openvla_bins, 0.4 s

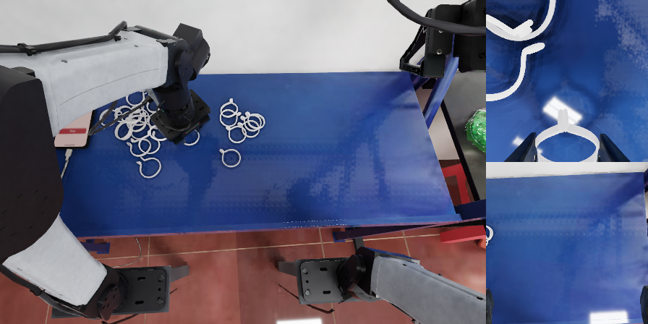R 257 -128 325, -5 -12 99, 100 -1 5, 98. L -124 -64 582, -3 35 94, 74 -62 25, 42. Camera 556, 3 -34 -94

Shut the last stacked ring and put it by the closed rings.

128 128 128 128 128 128 255 156 125 125 128 128 128 0
